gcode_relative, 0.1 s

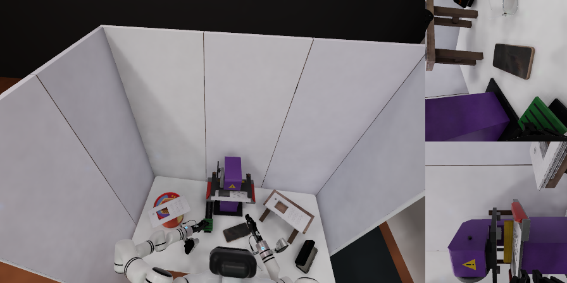R 375 -109 236, 91 41 0, 0 0 -100, 12. L 388 106 79, 53 -66 -53, -33 42 -85, 0. Camera -96 63 1319, 68 3 -73, 6 -100 1

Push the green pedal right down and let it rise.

T1 G91 G1 X7.2 Y7.3 Z1.5 A0.0 B-0.3 C0.8 S12.4
